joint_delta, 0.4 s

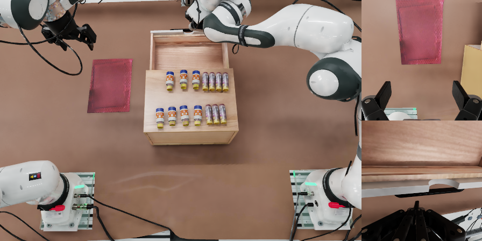R joints 21 54 22 -64 -27 137 -132, 714 -25 158, 30 21 -93, -3 98 21, 0. L joints 12 -18 -26 -124 -8 107 -10, 446 385 361, 0 1 -100, -2 -100 -1, 88. Camera -50 27 1046, 32 2 -95, -1 -100 -3

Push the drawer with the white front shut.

R497494503493501498503501 L500500501500500500500501
